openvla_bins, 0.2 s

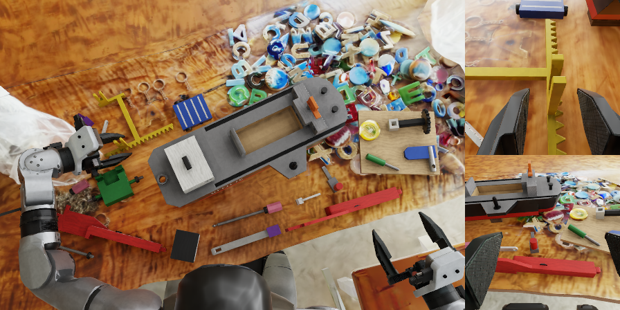R 279 121 685, -34 -83 45, 94 -33 11, 82. L -225 -19 846, 78 -24 58, 43 88 -21, 37. Camera 846, 0 -23 -97

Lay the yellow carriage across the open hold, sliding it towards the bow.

128 128 128 128 128 128 255 129 127 130 129 129 126 113
